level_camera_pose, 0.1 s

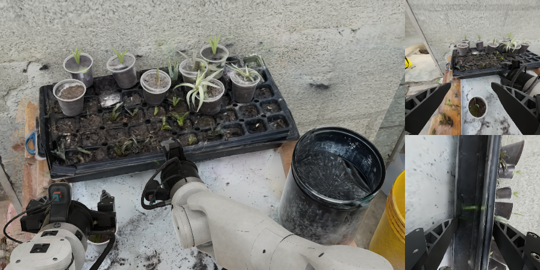R -56 889 659, -30 37 88, -13 -93 35, 57. L -207 751 459, -4 53 85, 100 0 5, 82. Camera 951, 1 78 63, 100 -2 0
R486722415470537588487407535057 L448688365496553585600500505082

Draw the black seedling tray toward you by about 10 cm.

R485723410468538587487407536017
